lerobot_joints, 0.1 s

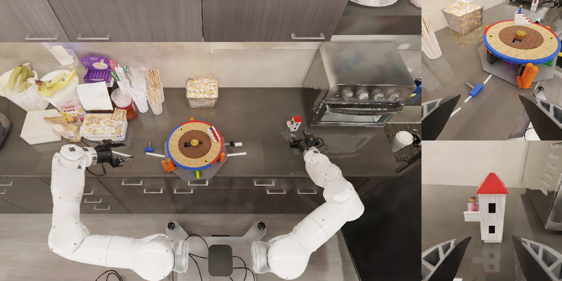R joints -167 37 116 -68 120 -25 9, 647 -432 56, 93 11 -34, 12 -99 0, 51. L joints -26 -6 30 -70 -59 12 -70, 468 423 173, 49 -62 -61, -79 -62 -1, 77. Camera -111 26 1234, 51 1 -86, 1 -100 -1
{"right_j1.pos": -166.9, "right_j2.pos": 36.7, "right_j3.pos": 115.6, "right_j4.pos": -67.8, "right_j5.pos": 120.4, "right_j6.pos": -24.6, "right_j7.pos": 8.9, "right_grip.pos": 65, "left_j1.pos": -26.3, "left_j2.pos": -5.9, "left_j3.pos": 29.5, "left_j4.pos": -70.3, "left_j5.pos": -58.6, "left_j6.pos": 12.4, "left_j7.pos": -69.9, "left_grip.pos": 99}

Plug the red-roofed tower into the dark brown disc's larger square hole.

{"right_j1.pos": -167.2, "right_j2.pos": 36.8, "right_j3.pos": 115.7, "right_j4.pos": -67.7, "right_j5.pos": 120.6, "right_j6.pos": -24.7, "right_j7.pos": 8.6, "right_grip.pos": 66, "left_j1.pos": -26.3, "left_j2.pos": -5.9, "left_j3.pos": 29.5, "left_j4.pos": -70.3, "left_j5.pos": -58.6, "left_j6.pos": 12.4, "left_j7.pos": -69.9, "left_grip.pos": 100}
